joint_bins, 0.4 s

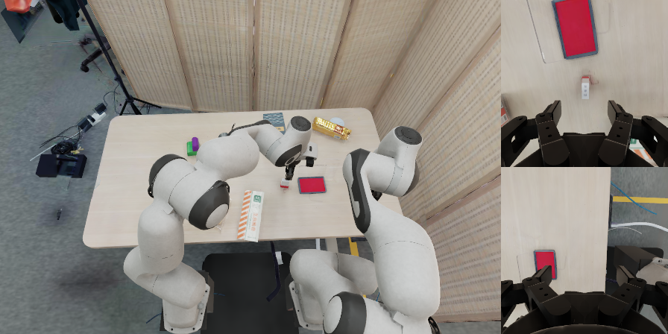R joints -11 -43 -17 -154 -11 111 25, 283 -408 301, 0 2 -100, -100 -1 0, 85. L joints -28 20 -17 -113 9 132 4, 438 -175 154, 0 1 -100, -99 16 0, 60. Camera -142 1 1245, 48 -1 -88, -2 -100 0

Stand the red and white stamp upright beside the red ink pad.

128 128 128 128 128 128 128 255 129 125 127 129 127 124 129 181
